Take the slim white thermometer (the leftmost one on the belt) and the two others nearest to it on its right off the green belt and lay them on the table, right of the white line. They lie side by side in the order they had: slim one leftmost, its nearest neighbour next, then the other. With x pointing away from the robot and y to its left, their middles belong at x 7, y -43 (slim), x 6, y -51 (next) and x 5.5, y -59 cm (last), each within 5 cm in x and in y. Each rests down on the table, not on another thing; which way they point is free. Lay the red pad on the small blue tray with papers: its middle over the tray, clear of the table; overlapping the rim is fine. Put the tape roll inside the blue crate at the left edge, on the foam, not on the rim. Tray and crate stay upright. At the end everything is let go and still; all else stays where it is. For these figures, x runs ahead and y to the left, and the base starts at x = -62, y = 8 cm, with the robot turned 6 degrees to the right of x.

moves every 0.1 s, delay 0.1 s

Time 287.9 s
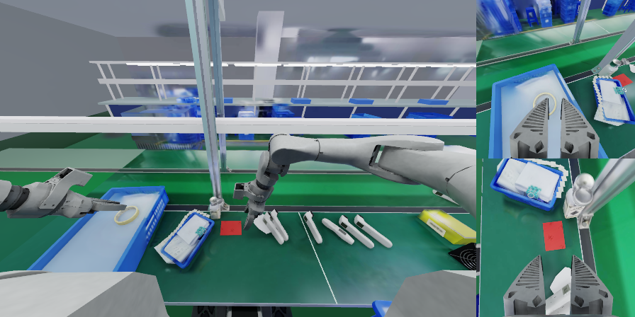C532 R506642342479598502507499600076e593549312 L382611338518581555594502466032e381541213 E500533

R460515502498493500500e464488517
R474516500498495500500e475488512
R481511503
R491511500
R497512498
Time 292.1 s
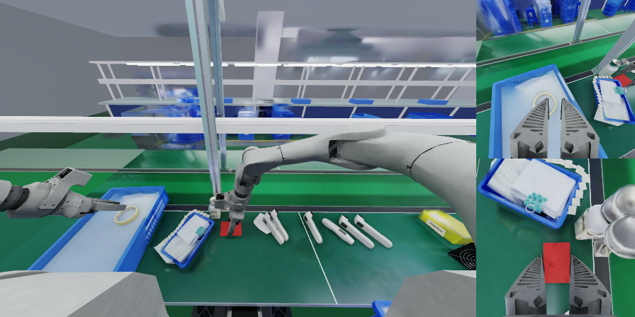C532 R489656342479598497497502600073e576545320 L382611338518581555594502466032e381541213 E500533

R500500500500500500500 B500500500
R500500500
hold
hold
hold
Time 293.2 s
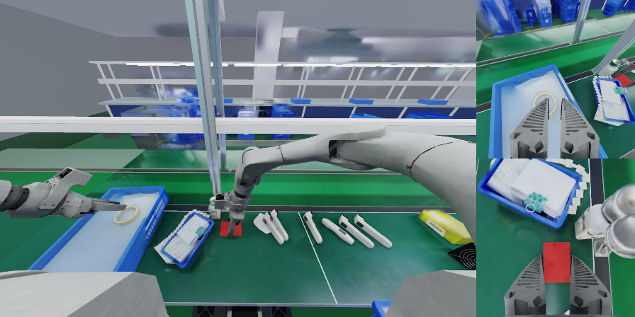C532 R490656341479598498497502600069e576545320 L382611338518581555594502466032e381541213 E500533

R500499503501500500491
R500499503501500500491
R500500503501500500491
R501500503501500500505
R501500503
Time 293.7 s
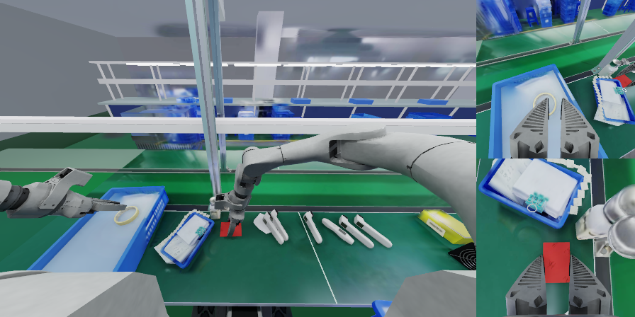C532 R489656341479598498496502600065e576545320 L382611338518581555594502466032e381541213 E500533

R500499503
R500499503
R500500503
R501500503
R501500503
R500497501500500500509
R499493500
R499494499
R498497497
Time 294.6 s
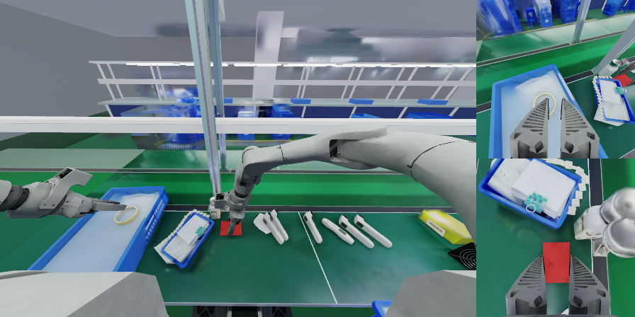C532 R490655342479598499496501600065e576544320 L382611338518581555594502466032e381541213 E500533

R499498496
R499498496
R499498496
R499498496
R499499497
R500499498
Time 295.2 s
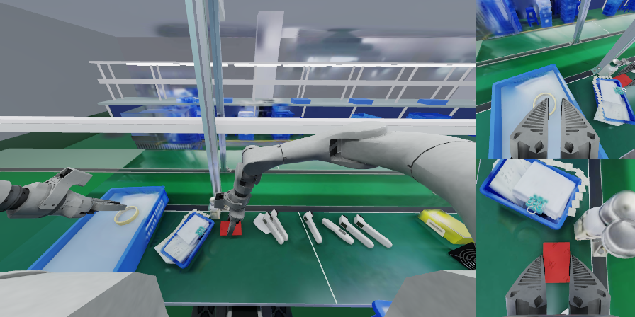C532 R489655342479598498496501600065e576544320 L382611338518581555594502466032e381541213 E500533

hold
hold
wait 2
R495483491
R491465482
R481458481
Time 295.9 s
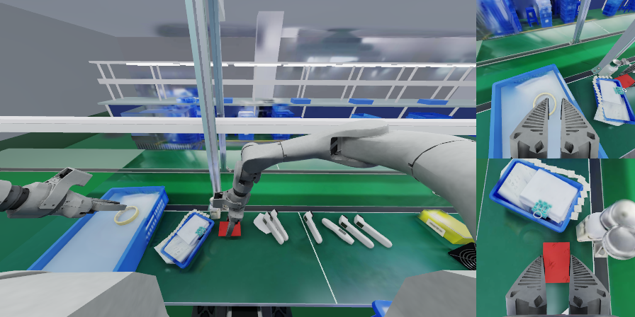C532 R488650338479598497497502600065e575543321 L382611338518581555594502466032e381541213 E500533

R474459481
R457474486e457484508
R445490494e444485505
R437497501
R437500499
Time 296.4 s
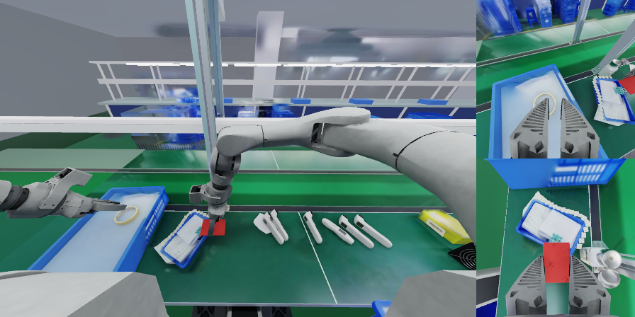C532 R468636332479598497497502600065e559537323 L382611338518581555594502466032e381541213 E500533

R446506496
R455511498e454495488
R471515498e469496490
R479511501
R491508501
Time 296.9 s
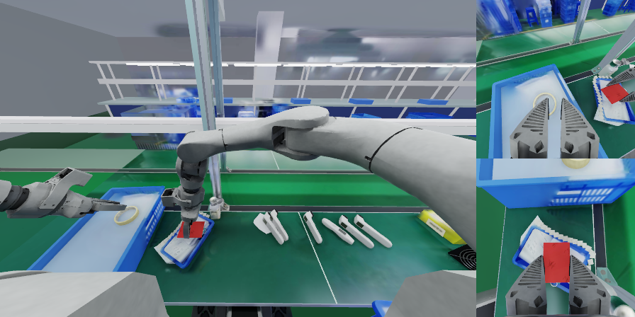C532 R447639331479598497497502600065e537536319 L382611338518581555594502466032e381541213 E500533

R497505502
R500503502
R500503502
R500503502
R500503502
R500503502
R500502502
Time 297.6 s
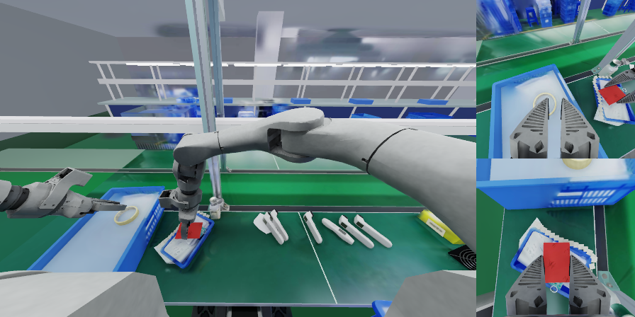C532 R445640331479598497496502600065e534536318 L382611338518581555594502466032e381541213 E500533

hold
hold
hold
hold
R500500500500500500514
R500500500500500500514
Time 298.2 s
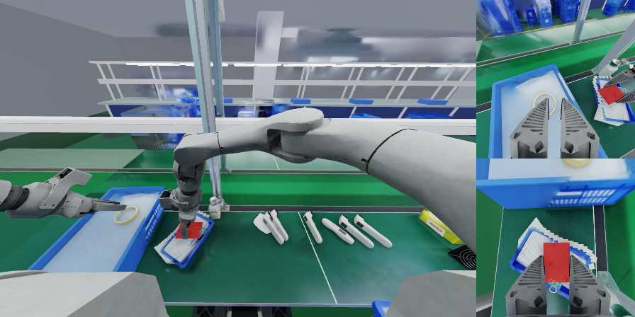C532 R445641331479598498496501600067e534536318 L382611338518581555594502466032e381541213 E500533

R500500500500500500509
hold
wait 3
R502484500
R503468500
R504456501
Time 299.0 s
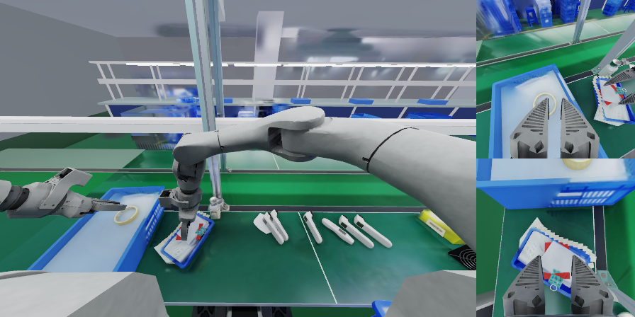C532 R446638331479598498496502600077e535534318 L382611338518581555594502466032e381541213 E500533

R505454502
R504463502e504465505
R504472502e503466503
R501483504
R500493502
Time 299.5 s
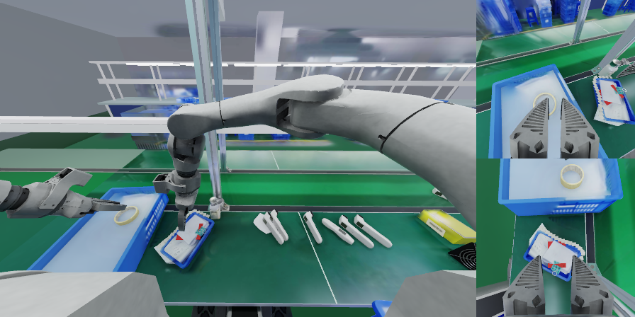C532 R447621331479598498496501600077e537522321 L382611338518581555594502466032e381541213 E500533

hold
hold
hold
hold
hold
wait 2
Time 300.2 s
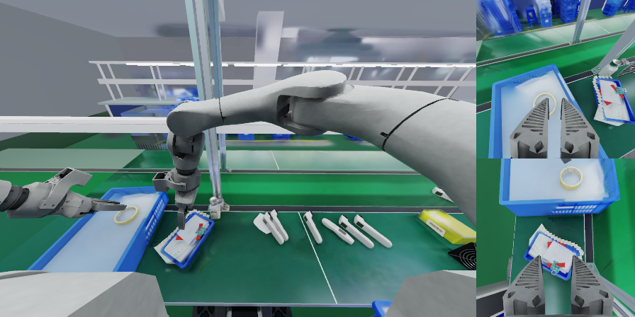C532 R447620331479598498496501600077e537520321 L382611338518581555594502466032e381541213 E500533

hold
hold
hold
hold
hold
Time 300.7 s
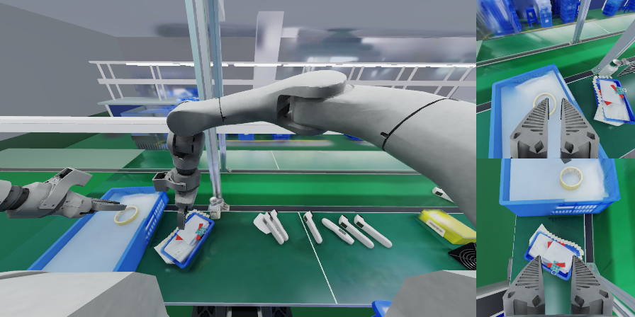C532 R447620331479598498496501600077e537520321 L382611338518581555594502466032e381541213 E500533

hold
hold
hold
hold
hold
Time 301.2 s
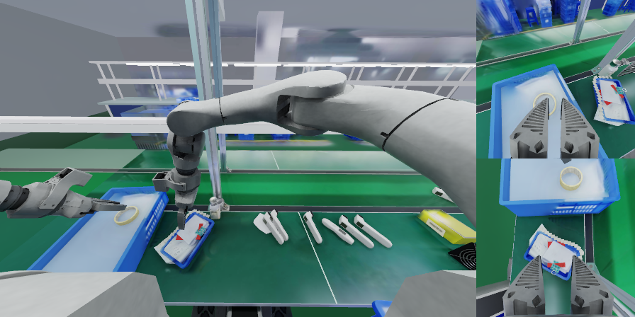C532 R447620331479598498496501600077e537520321 L382611338518581555594502466032e381541213 E500533

done
